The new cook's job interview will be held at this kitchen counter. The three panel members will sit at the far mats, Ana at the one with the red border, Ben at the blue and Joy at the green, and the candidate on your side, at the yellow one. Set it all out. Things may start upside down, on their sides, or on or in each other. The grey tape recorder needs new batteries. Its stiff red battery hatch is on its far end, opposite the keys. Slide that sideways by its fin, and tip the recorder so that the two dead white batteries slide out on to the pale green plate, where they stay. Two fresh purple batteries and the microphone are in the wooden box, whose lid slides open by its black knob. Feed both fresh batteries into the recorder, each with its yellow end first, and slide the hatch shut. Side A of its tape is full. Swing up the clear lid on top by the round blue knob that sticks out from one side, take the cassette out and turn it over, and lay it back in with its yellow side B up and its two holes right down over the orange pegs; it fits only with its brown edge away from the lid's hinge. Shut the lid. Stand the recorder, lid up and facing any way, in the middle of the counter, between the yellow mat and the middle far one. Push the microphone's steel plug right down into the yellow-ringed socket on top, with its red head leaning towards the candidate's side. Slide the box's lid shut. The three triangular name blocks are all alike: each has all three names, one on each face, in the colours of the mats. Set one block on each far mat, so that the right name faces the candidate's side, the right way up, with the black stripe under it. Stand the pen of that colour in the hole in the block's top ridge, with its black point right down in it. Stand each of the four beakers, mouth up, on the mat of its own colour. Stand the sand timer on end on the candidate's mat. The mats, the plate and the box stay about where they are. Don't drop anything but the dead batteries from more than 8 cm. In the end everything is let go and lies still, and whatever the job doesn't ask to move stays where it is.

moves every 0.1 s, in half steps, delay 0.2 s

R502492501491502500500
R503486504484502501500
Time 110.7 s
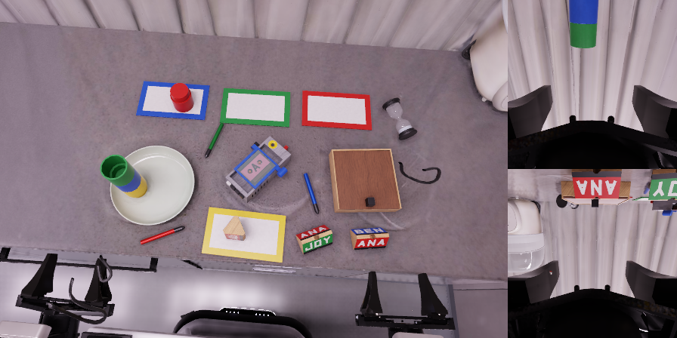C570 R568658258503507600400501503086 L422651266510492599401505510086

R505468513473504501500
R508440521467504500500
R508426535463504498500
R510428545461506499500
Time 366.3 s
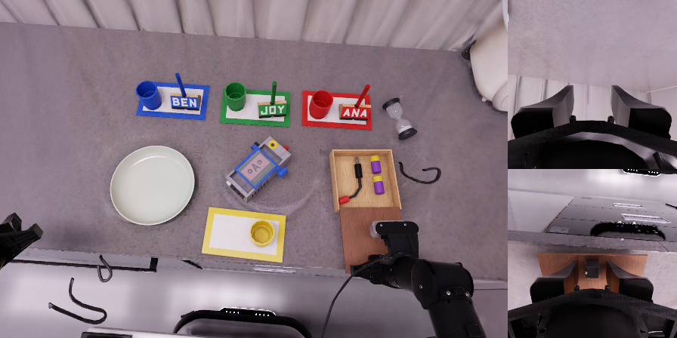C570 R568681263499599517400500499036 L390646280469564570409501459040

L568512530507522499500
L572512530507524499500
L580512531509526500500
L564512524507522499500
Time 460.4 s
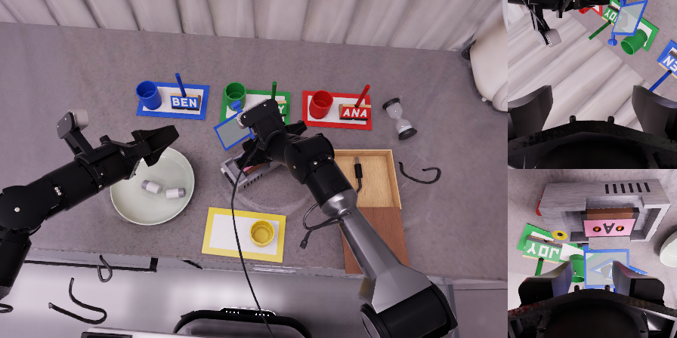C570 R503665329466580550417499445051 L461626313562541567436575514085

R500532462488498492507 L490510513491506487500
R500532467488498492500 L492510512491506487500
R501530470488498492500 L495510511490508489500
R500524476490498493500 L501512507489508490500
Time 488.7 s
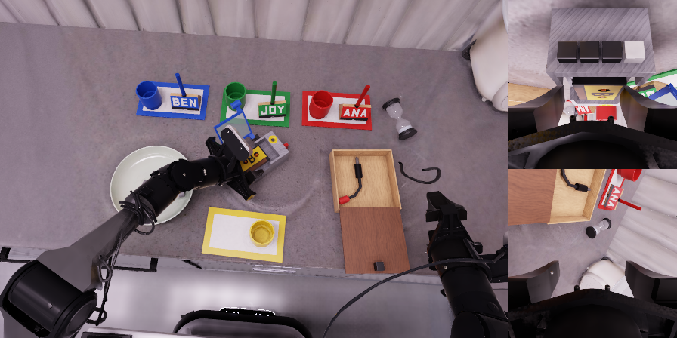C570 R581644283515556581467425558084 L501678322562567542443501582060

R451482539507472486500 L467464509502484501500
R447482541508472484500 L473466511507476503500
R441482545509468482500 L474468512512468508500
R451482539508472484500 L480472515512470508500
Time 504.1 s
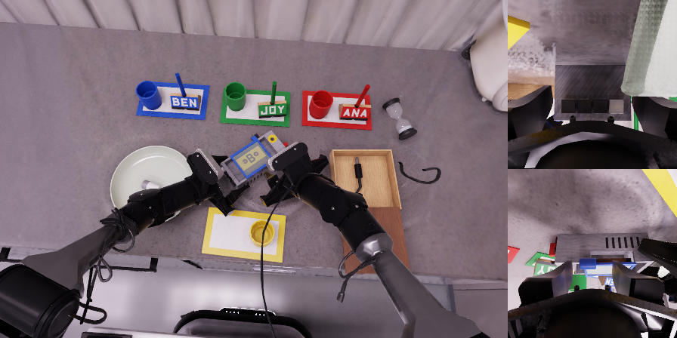C570 R515673315458572555419497442051 L491685317570551550442501581085

R573496486477518493500 L500494496
R579494493477520493500 L498492495498500499500
R585494503477522493500 L496486494
R589500509477524492500 L493480492
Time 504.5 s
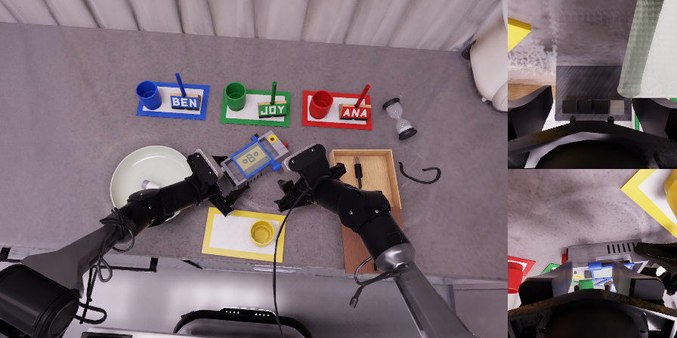C570 R524670309463579548415492448051 L491685317570551549442501581085

R584508509477524492500 L491478491
R585516512476526491500 L485476489499500502500
R589524513472526489500 L479476483
R583530513472524489500 L479476483
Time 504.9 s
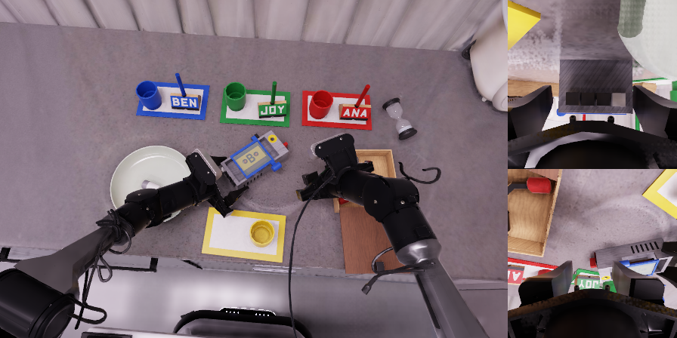C570 R537666310472585545409491460051 L491683316571551549442502582085

R587536512472526489494 L475474484
R589538513470528488494 L473472483
R579536511474526490500 L476474486
R572542512474526490495 L480476491
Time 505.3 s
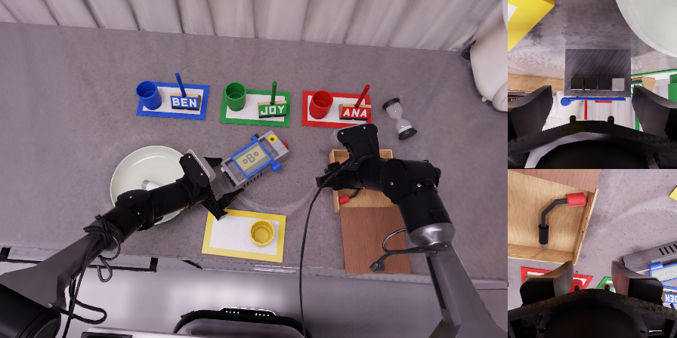C570 R549667313482591538404492474047 L488679313571551548443502582085

R563544512476524491500 L482478496502498501500
R557544510476522491500 L483480499
R547538504479516492500 L485486499
R535538501481514493500 L489494499
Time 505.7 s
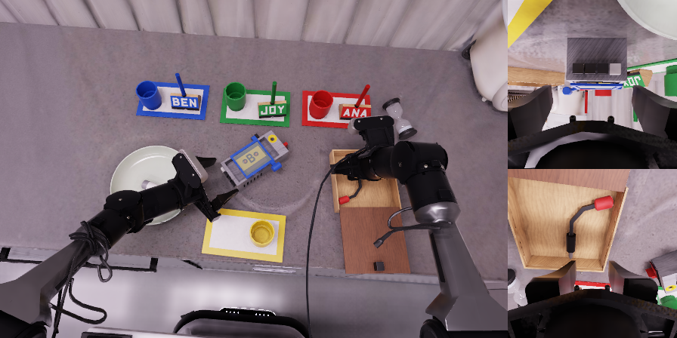C570 R559670316491595531401494488041 L485675312571551548443502582085

R529540500483510494500 L493500501
R525540499483510494500 L495502502
R523538498485510495500 L494502504
R522532495485508495500 L494502504
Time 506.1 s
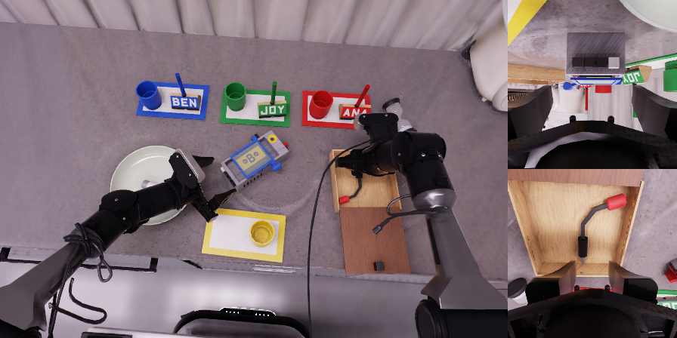C570 R563674318495596526400496495041 L484673311572550548443501582085

R520532496486506496494 L494502504
R516532494486504496494 L494502504
R516532494486504496500 L494502504
R515528492487502494500 L496502505
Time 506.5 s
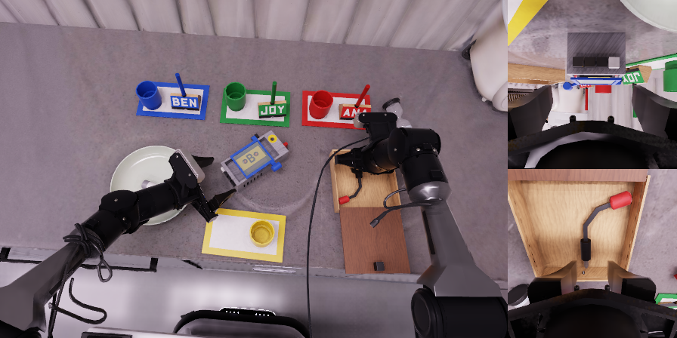C570 R564676320497597523400497499037 L484673311572550548443502582085

R514522489489502495500 L496502503
R512518488491502496500
R510516487491500496500
R510516487491500496500
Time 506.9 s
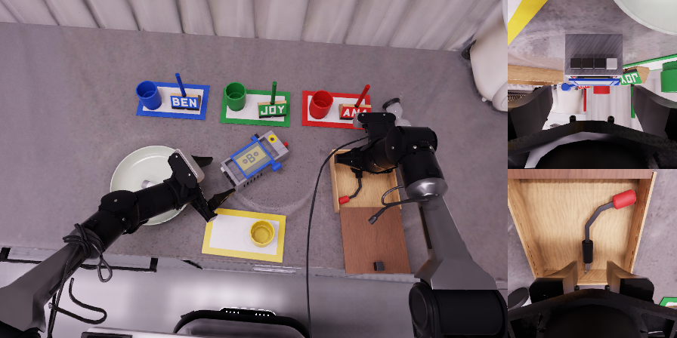C570 R565678320498598522400498500036 L484673312571551549442501582085

R510516487491500496500
R510514489492500498500
R506510492494500499500
R504506495
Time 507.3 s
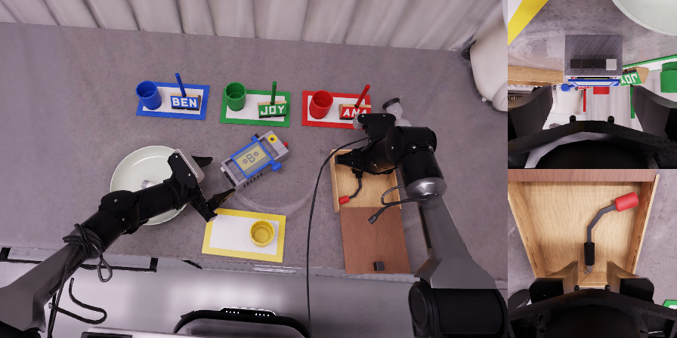C570 R565679319499598520400499500036 L483673312571551549442501582085

R504502497
hold
hold
hold
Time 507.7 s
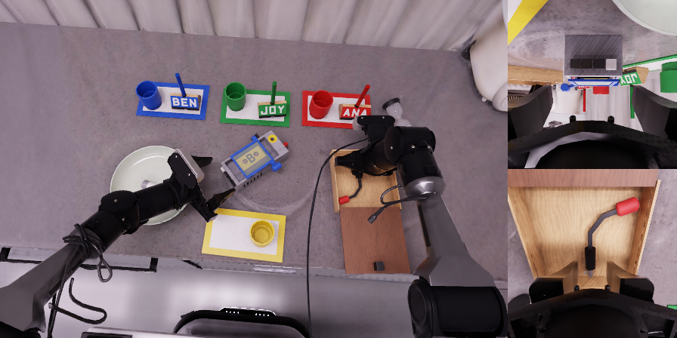C570 R565680319499598518400499500036 L483673312571551549442501582085

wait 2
R499510506
R501522512503500499500
R500532513
R499536515
R500538509
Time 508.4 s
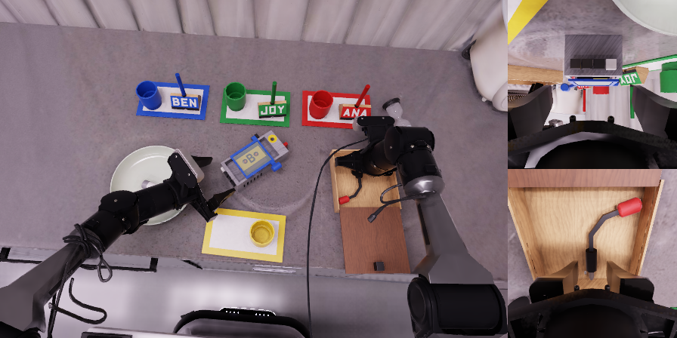C570 R566682319499599517400499500036 L483673312571551549442501582085

R500538504500502500500
R499524502
R499514502
R499506502
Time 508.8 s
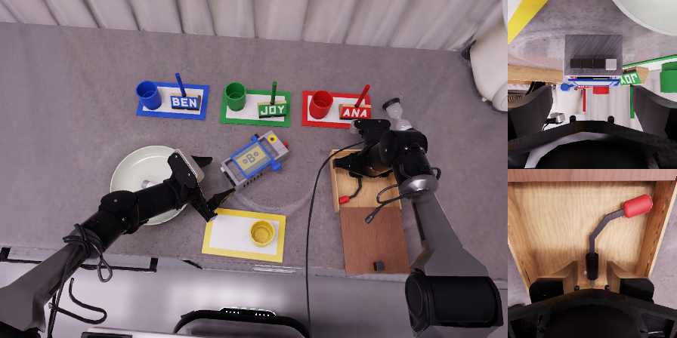C570 R566687320499599517400499500036 L483673312571551549442501582085

R499504502
R499504502
R499504502
R499502502502500501464
R497502501500500500464
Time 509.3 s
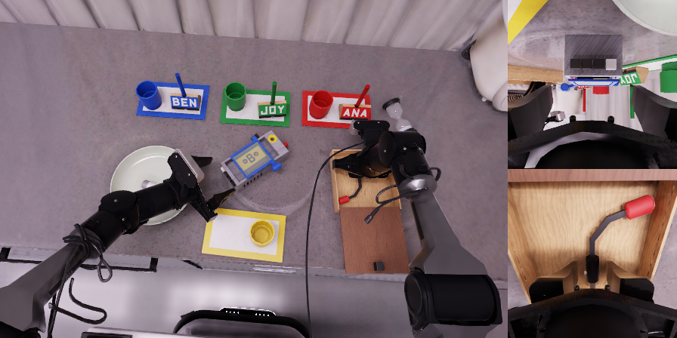C570 R566688320499599517400499501036 L483673312571551549442501582085

R497500501500500500479
R497500501500500500485
R498500499500498500485
R498500499500498500485
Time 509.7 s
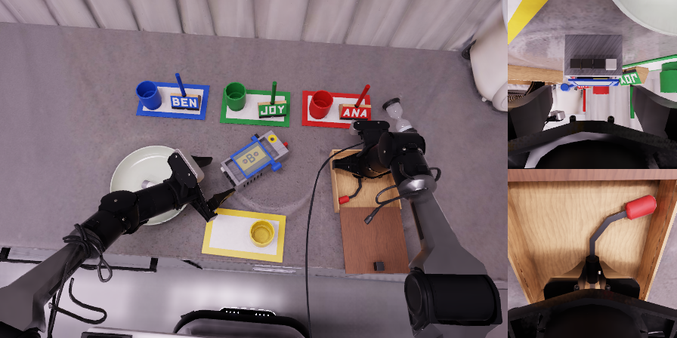C570 R566688320499598517400499501015 L483673312571551549442501582085

R501484494497498501490
R504470486493498501490
R505450489496498500490
R507432494
R505434503504500500490
R505440504506500501490
R503456504
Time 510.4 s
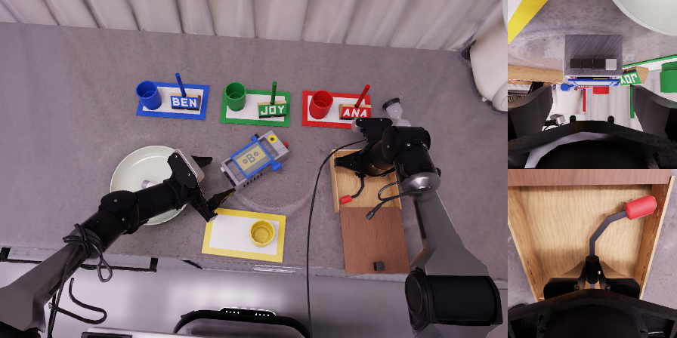C570 R566684319499599515400499501016 L483673312571551549442501582085

R504470500
R504476497
R504478497
R503478499
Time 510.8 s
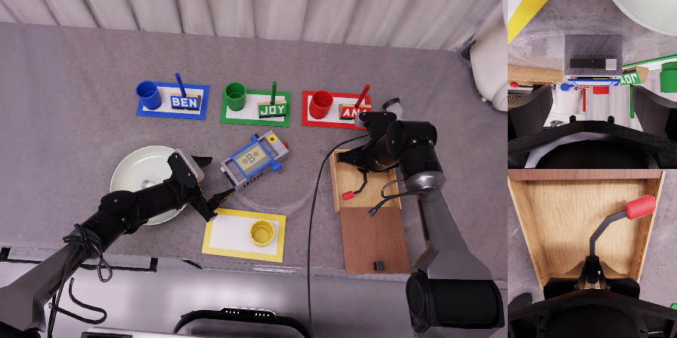C570 R567680320499599516400499501016 L483673312571551549442501582085

R503478499
R503482499
R500488500
R498496499
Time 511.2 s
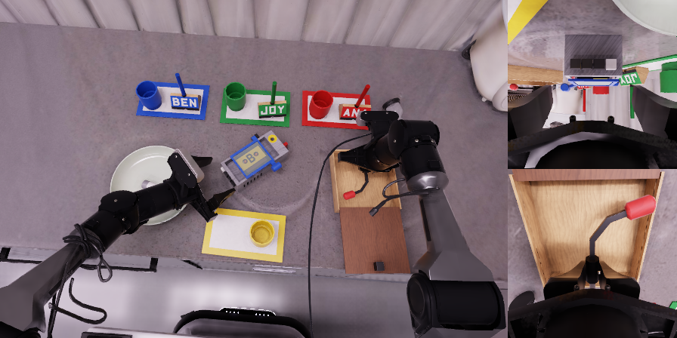C570 R567678320499599517400499501016 L483673312571551549442501582085

hold
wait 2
L502494496510504502500
L503490495517508506500
L507480490531516510500
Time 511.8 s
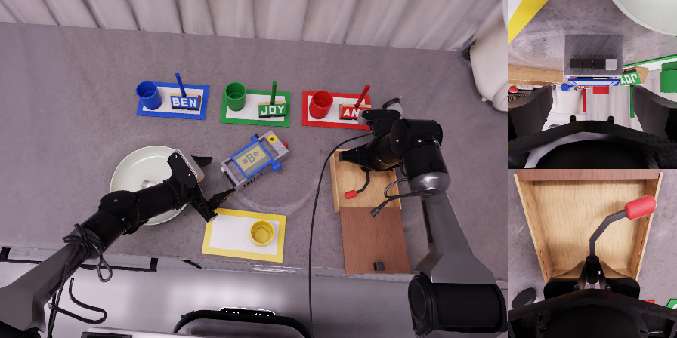C570 R567677320499599517400499501016 L483673312571551549442501582085

L509474486536520513500
L515470483541524515500
L521470479541528515500
L526472479544528514500
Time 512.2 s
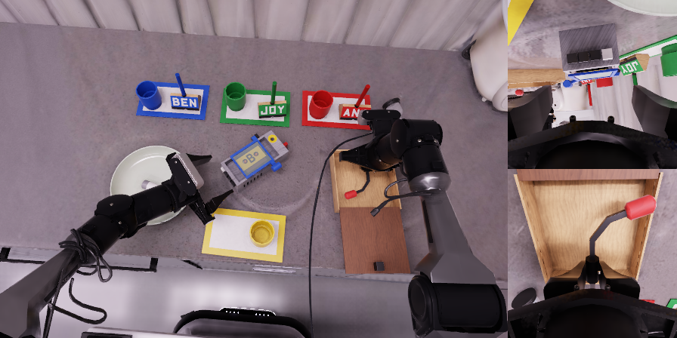C570 R567677320499599517400499501016 L483670311571547552448486584085

L527472480542530513500
L529474481543530512500
L529474481543530512500
L530474479543528512500
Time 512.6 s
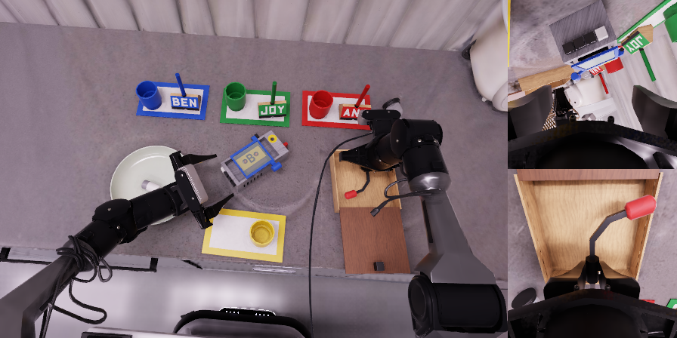C570 R567677320499599517400499501016 L485667309574543553462462584085

L530474479543528512500
L532474480543528512493
L532474480544528510493
L532474480544528510490
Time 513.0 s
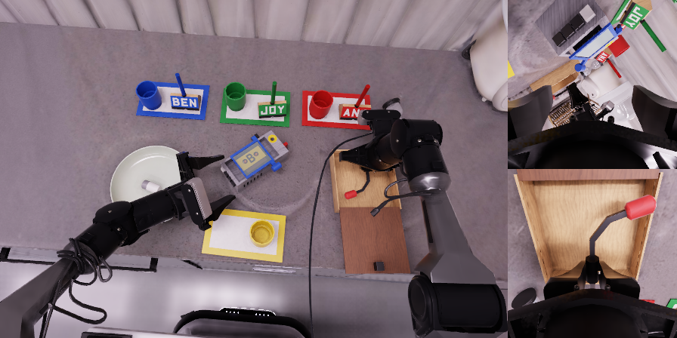C570 R567677320499599517400499501016 L488664307577538552478440577084

L532474480545528508493
L532476480545528508491
L532476480543528507494
L532478480542528509492
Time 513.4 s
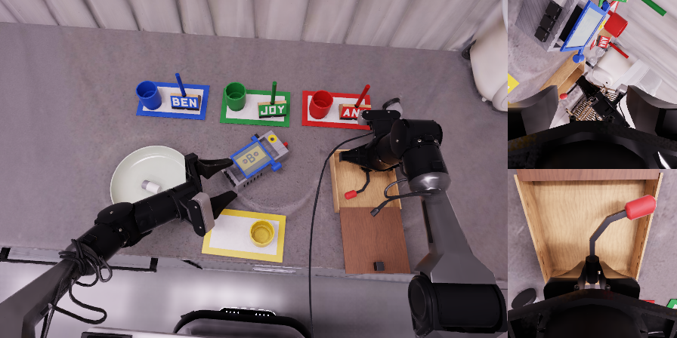C570 R567677320499599517400499501016 L491661306581532550493422562072

L532480480542528509494
R486488502504498502490 L534480481543528507491
R472478502506498505490 L535478481545528508494
R452462504513496510490 L535478483543526507491
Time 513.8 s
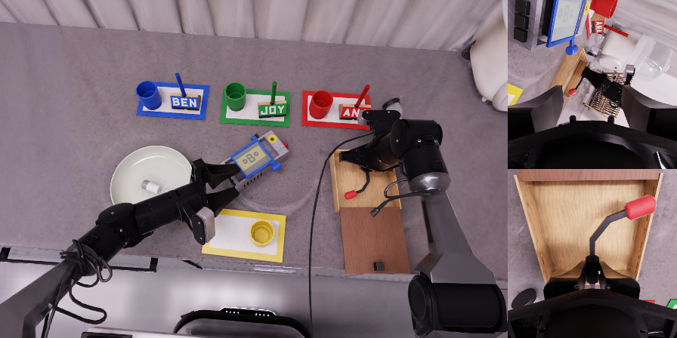C570 R567677320499599517400499501016 L493658304584528546507409542061

R433452506516496514490 L532478484539524505494
R437458508516496512490 L528482487530520501500
R431458509516496512490 L527484486527520499494
R429456510518496513490 L527484486527520499494
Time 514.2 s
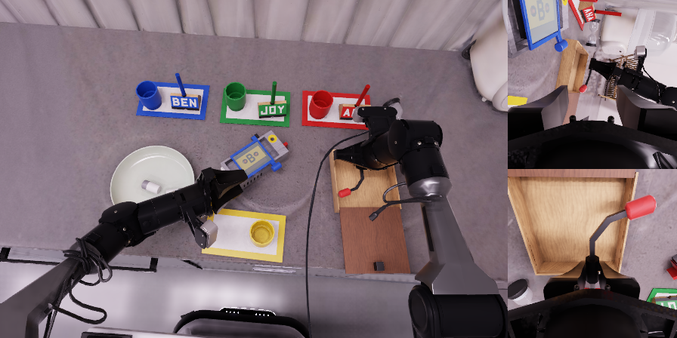C570 R561671320495597523400495498016 L496656302587525542518403519051

R422454510520496514490 L527482486529520500500
R417450512523494513490 L527482486530520501493
R414450513523494513490 L527482486530520503493
R416450513524494516490 L527484486530522503500
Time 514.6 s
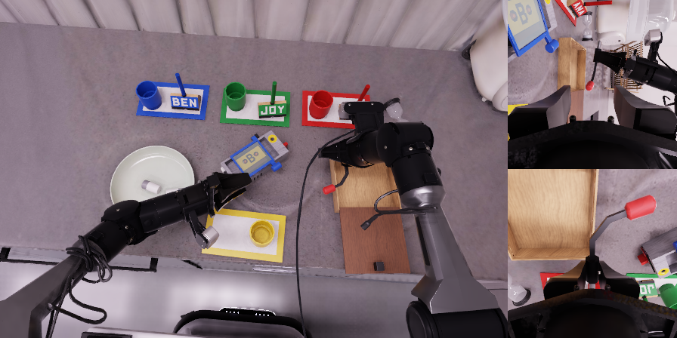C570 R550664321489594531401491493016 L498655302589522539523403502044

R441466512516498512490 L522486486520518500500
R441464512516498512490 L522488486519518498500
R437462512518498513490 L522490486521516499500
R434458513520496514490 L521490488522516500500
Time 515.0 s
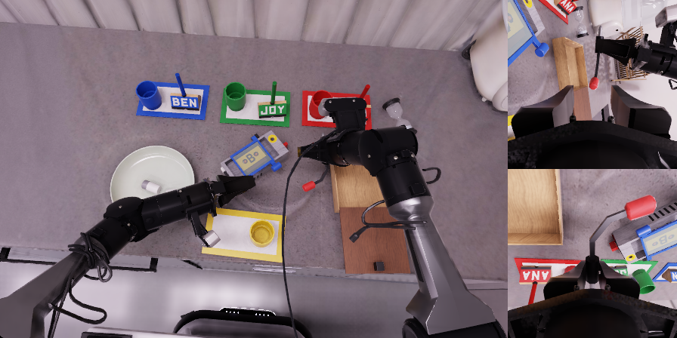C570 R538658321483591539402487488016 L500654301591521536527405487039

R443462513519496511490 L520490490516514499500
R452468513515498510490 L518488491512514497500
R456472513514498509490 L518490491511514496500
R461472512513498510490 L518490491511512496500
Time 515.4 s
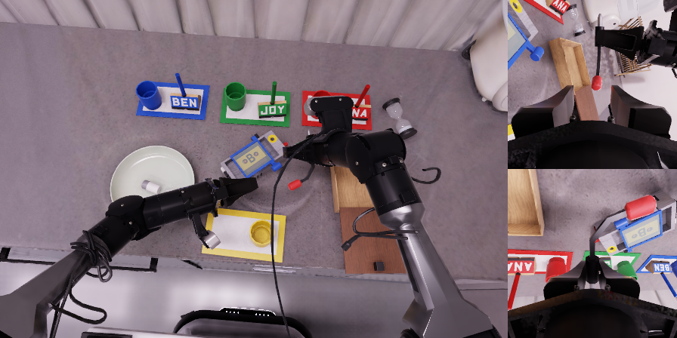C570 R530654321478587544403484483016 L501654300592520534529407475039

R465470514514498509490 L515492492508510497500
R468470516514500509490 L515492492506510496500
R473472516514500509490 L515492492504510495500
R474472517514500509490 L515492492503508495500
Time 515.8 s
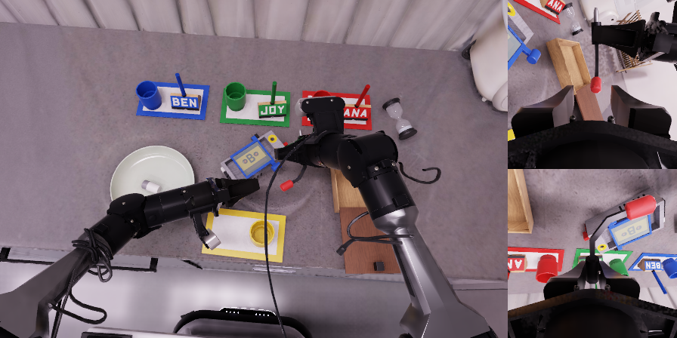C570 R526653320476586545403483481016 L502653300593519532529409470039

R474472517514500509490 L512492493503508495500
R473474514512500508490 L512492493503508495500
R475476515512500508490 L512494494503508495500
R480476515510500507490 L508496497
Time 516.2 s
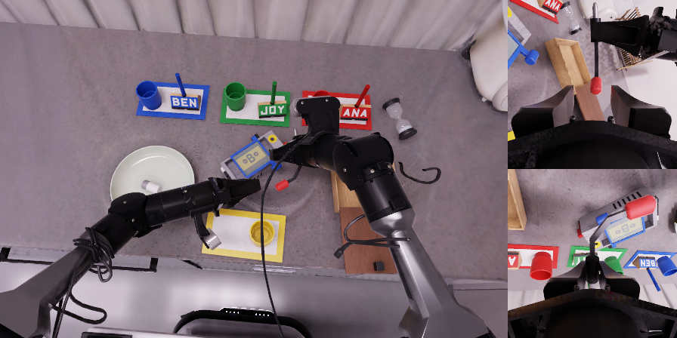C570 R523651320475585546404482479016 L502653300593519531529410467039

R485478517510502507490 L504496497
R488478516510502507490
R490478517510502507490
R490478517510502507490
